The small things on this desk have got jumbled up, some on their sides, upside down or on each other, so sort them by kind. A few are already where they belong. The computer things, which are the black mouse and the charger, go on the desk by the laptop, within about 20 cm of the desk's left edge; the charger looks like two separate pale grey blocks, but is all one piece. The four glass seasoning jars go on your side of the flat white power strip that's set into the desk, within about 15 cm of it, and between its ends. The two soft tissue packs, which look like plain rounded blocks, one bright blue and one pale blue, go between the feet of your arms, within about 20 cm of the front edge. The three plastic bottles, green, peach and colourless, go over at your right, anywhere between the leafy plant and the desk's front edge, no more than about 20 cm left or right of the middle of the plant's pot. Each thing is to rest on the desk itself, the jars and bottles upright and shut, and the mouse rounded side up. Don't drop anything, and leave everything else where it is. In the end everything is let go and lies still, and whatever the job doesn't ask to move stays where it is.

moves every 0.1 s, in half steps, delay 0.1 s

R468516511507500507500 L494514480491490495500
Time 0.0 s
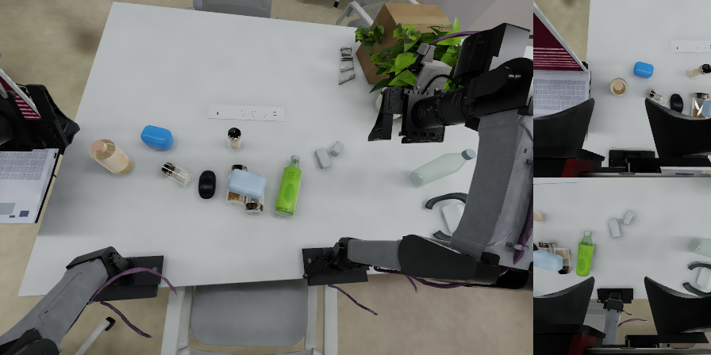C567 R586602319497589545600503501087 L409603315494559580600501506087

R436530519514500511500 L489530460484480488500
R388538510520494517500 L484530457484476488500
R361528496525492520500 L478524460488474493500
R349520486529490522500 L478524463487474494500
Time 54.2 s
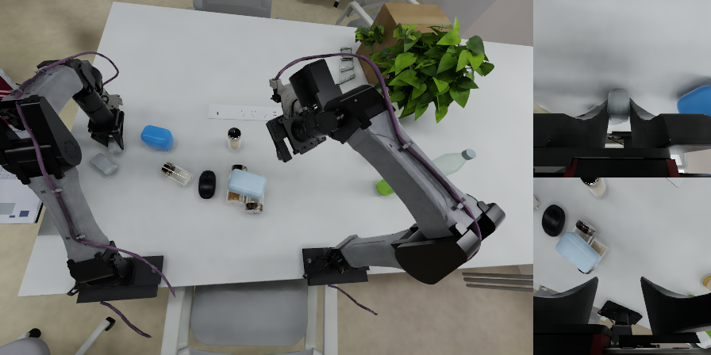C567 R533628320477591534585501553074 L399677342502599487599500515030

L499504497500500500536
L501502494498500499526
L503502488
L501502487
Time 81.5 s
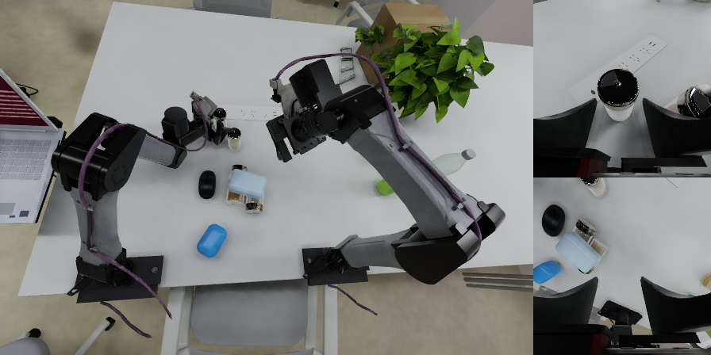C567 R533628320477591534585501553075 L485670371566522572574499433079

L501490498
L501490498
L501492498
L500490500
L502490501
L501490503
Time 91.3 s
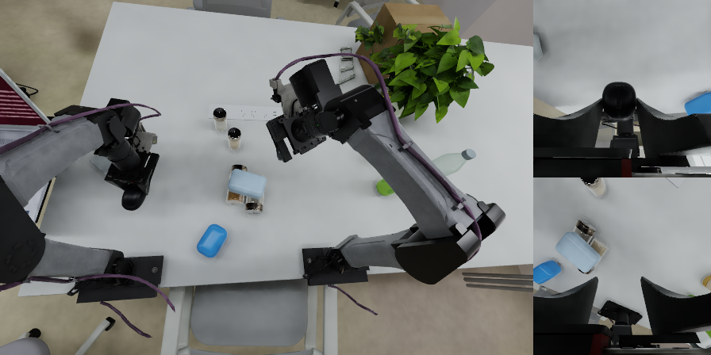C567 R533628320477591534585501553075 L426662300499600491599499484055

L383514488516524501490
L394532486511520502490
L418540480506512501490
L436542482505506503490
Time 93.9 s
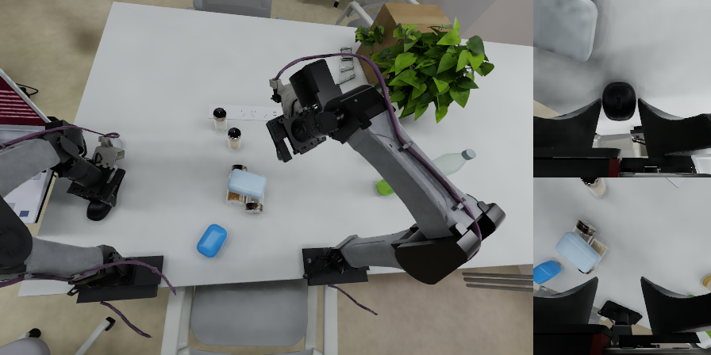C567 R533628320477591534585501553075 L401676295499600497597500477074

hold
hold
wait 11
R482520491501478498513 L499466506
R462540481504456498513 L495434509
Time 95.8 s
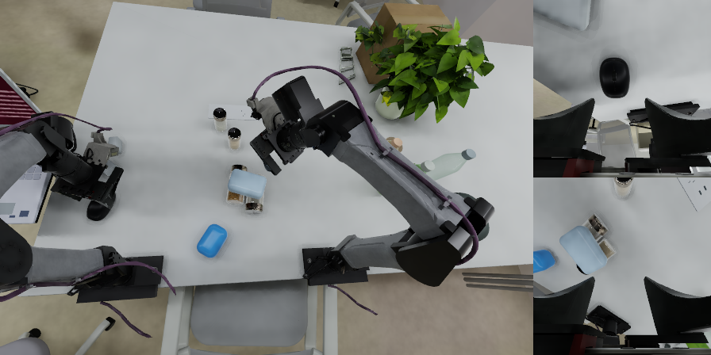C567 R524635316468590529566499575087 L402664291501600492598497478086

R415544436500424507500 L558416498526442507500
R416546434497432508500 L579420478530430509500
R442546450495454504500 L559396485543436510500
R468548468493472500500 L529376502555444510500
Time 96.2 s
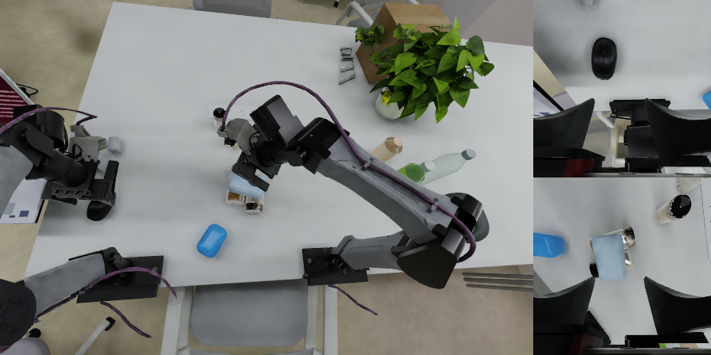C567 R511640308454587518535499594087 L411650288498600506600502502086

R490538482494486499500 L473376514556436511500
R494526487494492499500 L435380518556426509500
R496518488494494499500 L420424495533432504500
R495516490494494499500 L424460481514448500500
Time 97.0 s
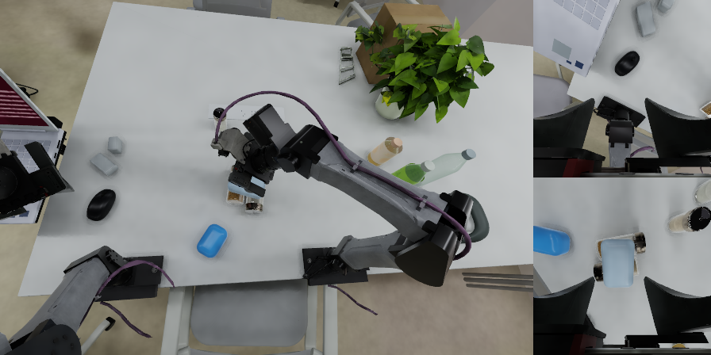C567 R509644305453587512527501596087 L399628284477592532584502554086

R498506496 L498494511
L500494512
L501496510
L501498506
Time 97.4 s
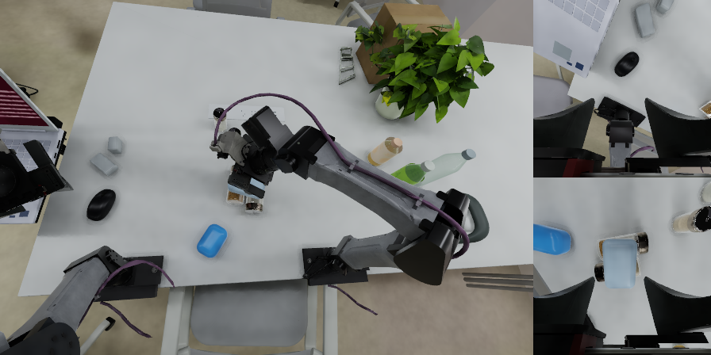C567 R509645305453587511526502597087 L399627285478592533584501553086

hold
hold
hold
hold
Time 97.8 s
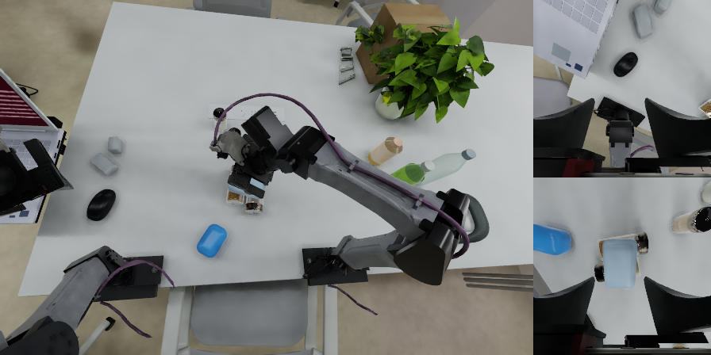C567 R509645305453587511526501597087 L399627286479592533585501553086

R497526501
R494550501502498501500
R499558497
R504550493
R502538497
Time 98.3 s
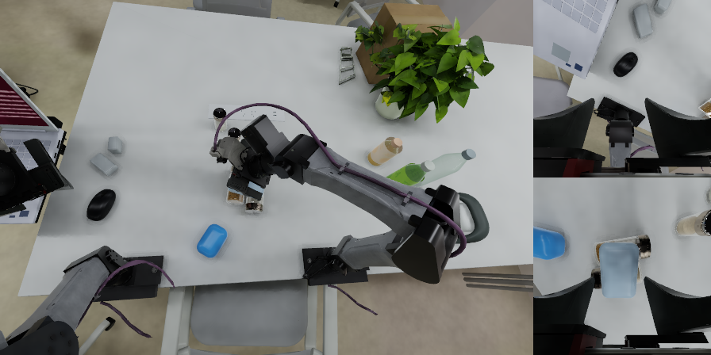C567 R508652305452587512525501597087 L399627286479592533585501553086

R498534499498502499500
R500536500
R503538499
R504528498
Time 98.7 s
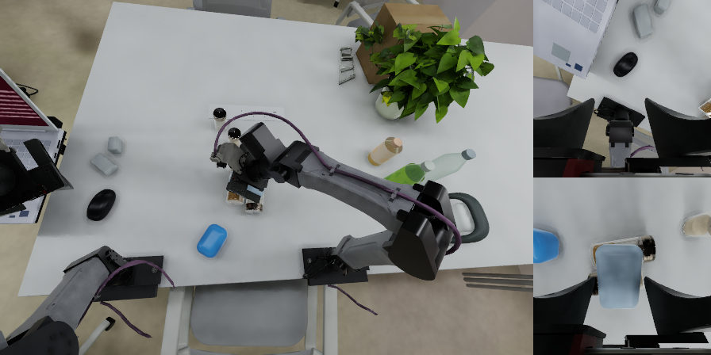C567 R507658305452587512525501597087 L399627286479592533585501553086

R504520498
R503510499
R500504500
hold
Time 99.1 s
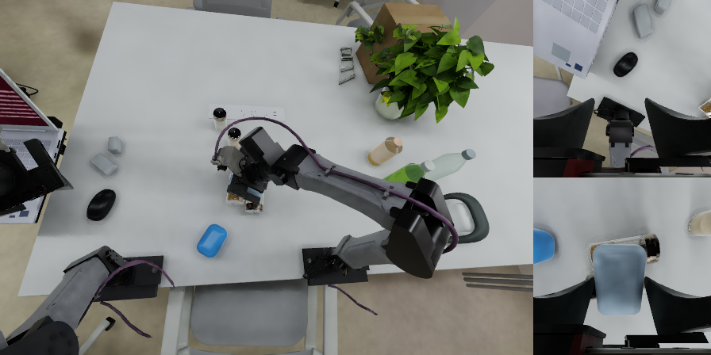C567 R507661305452587511525501597087 L399627286479592533585501553086

hold
R500500500498502499460
R500500500498502499460
R500500500498502499474
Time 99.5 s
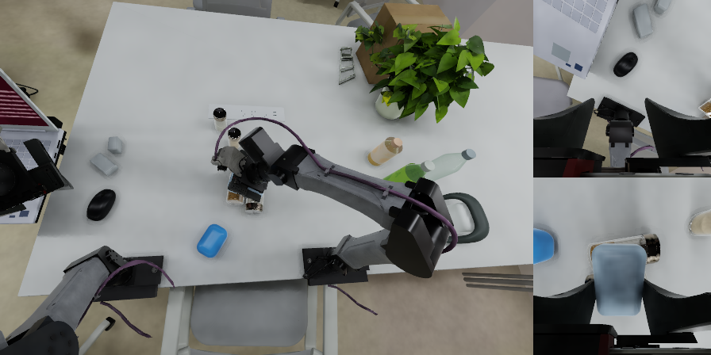C567 R508661305452587511525501597068 L399627286479592533585501553086

R500498500498502499479
R500498500498502499479
R499498502498502499480
hold
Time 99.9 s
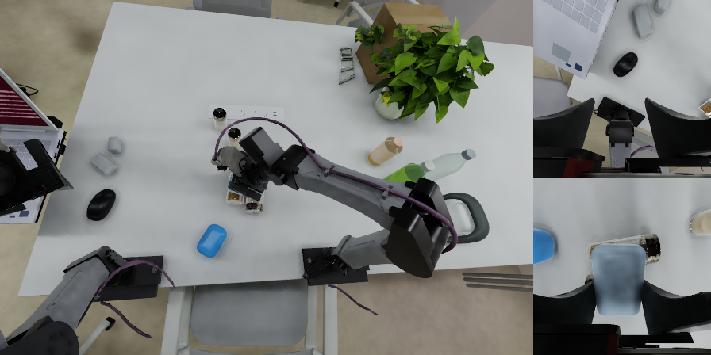C567 R507661304452587511525501597065 L399627286479592533585501553086

hold
hold
hold
R498470503502500501490
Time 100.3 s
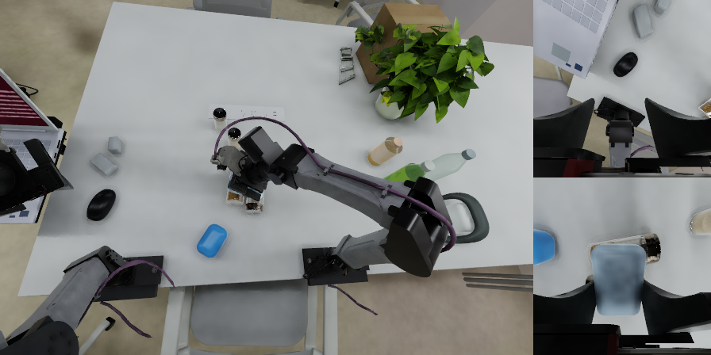C567 R507661304453588511526502597065 L399627286479592533585501553086

R495440504502500504490
R491422506505502508490
R486410508509504512490
R511454467506504509490
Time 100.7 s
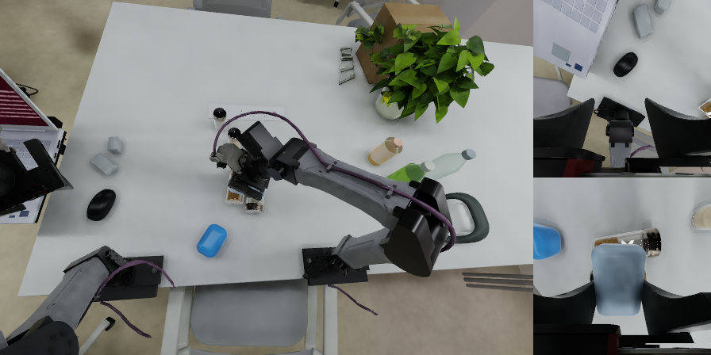C567 R509656303456590508527505596065 L399627286479592533585501553086

R535496425504504505490
R556498394501504498490
R564482385499506494490
R561462387503508499490
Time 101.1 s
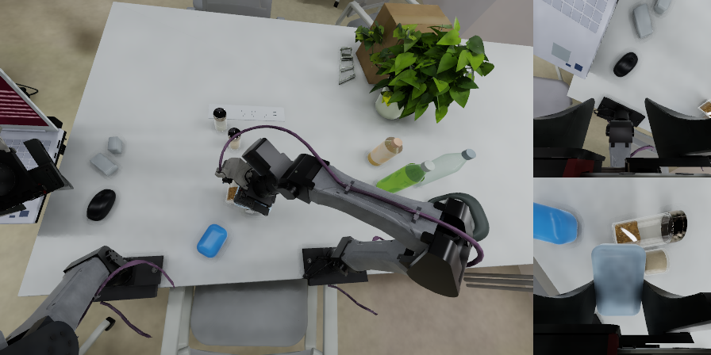C567 R514655289458591506527506596065 L399627286479592533585501553086

R556460387507510504490
R535488397511506512490
R514514412515500521490
R502552447513500517490
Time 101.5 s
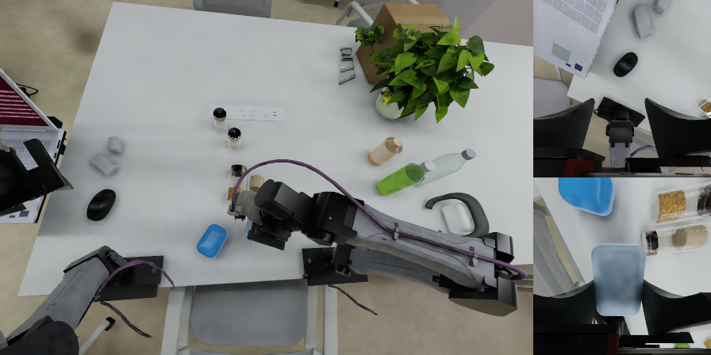C567 R521651268455589506523505597065 L399627286479592533585501553086

R503578476509502512490
R509592496505506503490
R517592499503504495490
R516576501503502495490
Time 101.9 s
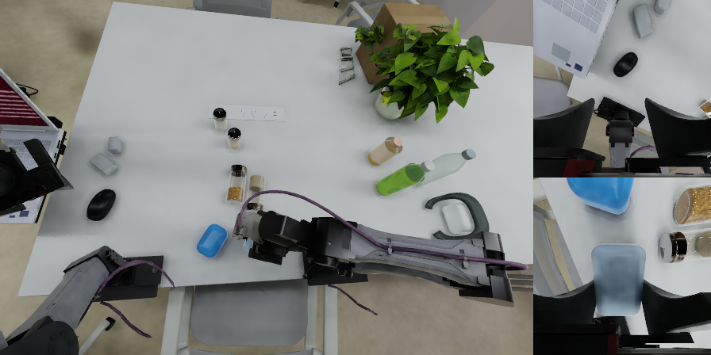C567 R521663263449586508521504598065 L399627286479592533585501553086

R515564502503502495490
R514542504
R512528503502502497490
R509516505
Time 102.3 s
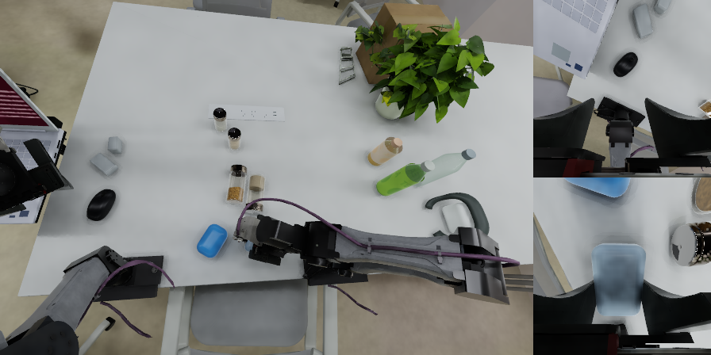C567 R523673262452588508522503597065 L399627286479592533585501553086

R504508505
R504504505
R504504505
R504504505
R504504505
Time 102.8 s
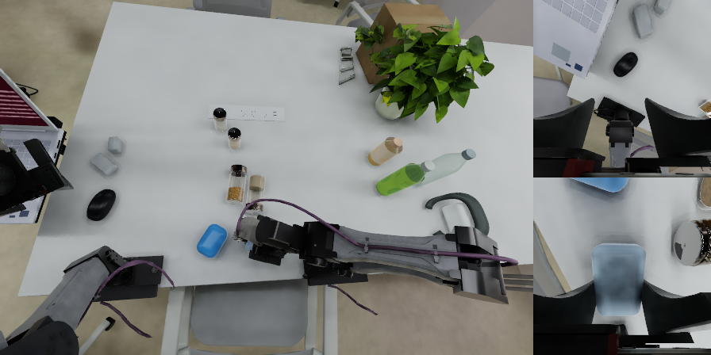C567 R523674262453588508522503597065 L399627286479592533585501553086

R501500506
R499496506
R500496504
R498498503
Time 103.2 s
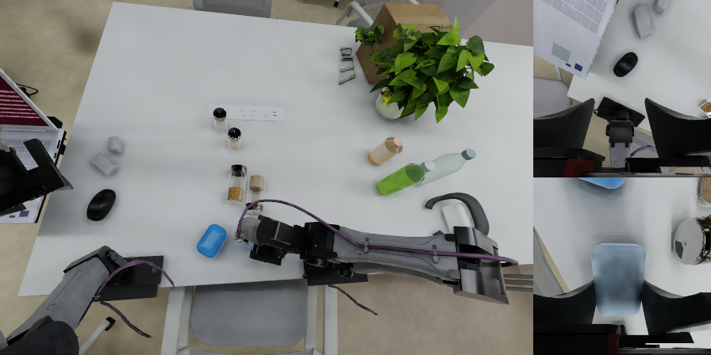C567 R523675262453588508523503597065 L399627286479592533585501553086

hold
hold
hold
hold
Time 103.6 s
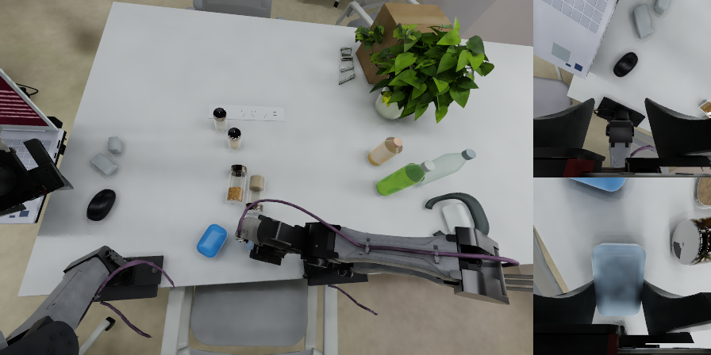C567 R523674262452587509523502597065 L399627286479592533585501553086

R500500500501498498524
R500500500501498498524
R500500500500500500518
hold
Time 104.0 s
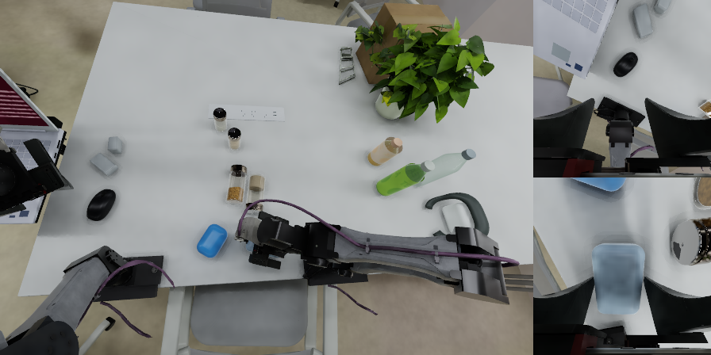C567 R523674263452587509522502597086 L399627286479592533585501553086

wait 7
R497472501
R496444500
R490426501
R479422503503500511500
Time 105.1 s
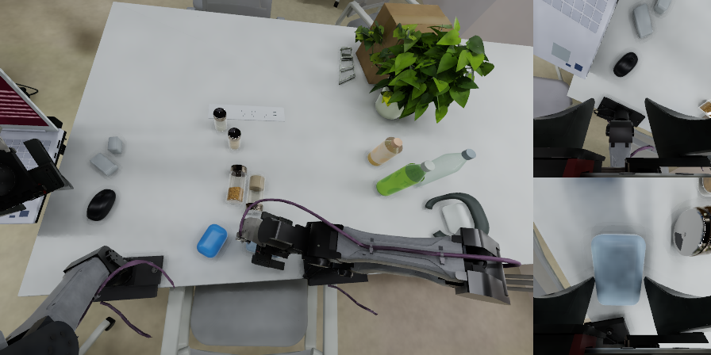C567 R526672262457590508522502597087 L399627286479592533585501553086

R490420505505496508500
R494416506507492507500
R488416528521468501500
R483424546530448493500
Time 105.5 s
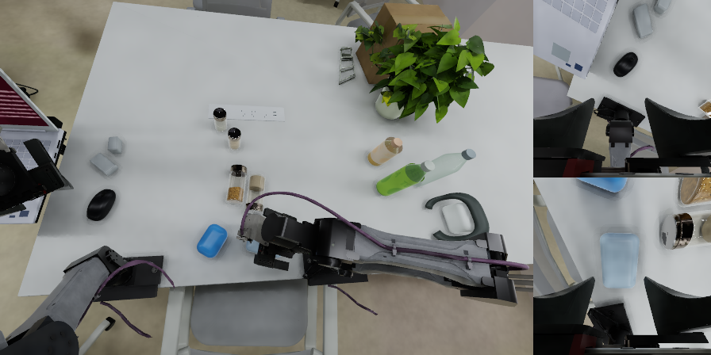C567 R526661262456589508520501598087 L399627286479592533585501553086

R482446559538434484500
R482464567539430479500
R484474568538426477500
R485474570537424474500
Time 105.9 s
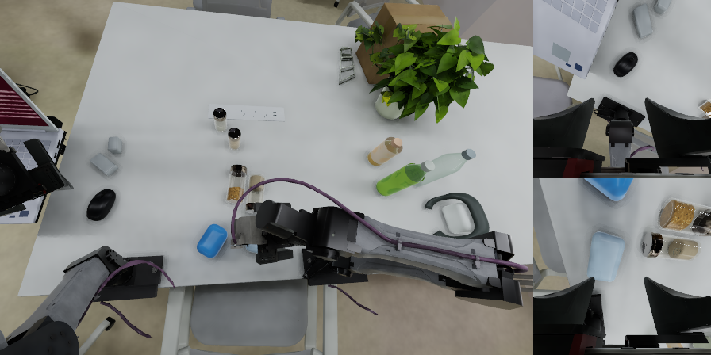C567 R525653270461592510491485598087 L399627286479592533585501553086

R483472569536420473500
R479472572534416472500
R476474572531414472500
R476476572528412470500
